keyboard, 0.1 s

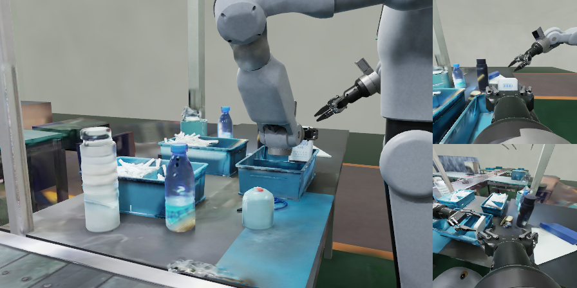R 343 181 1350, -80 58 15, 17 -3 99, 102. L 274 214 1237, 38 15 91, 92 0 -39, 74. Camera 352, 0 20 98, 100 0 0

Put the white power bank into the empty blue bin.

L> f1 x41
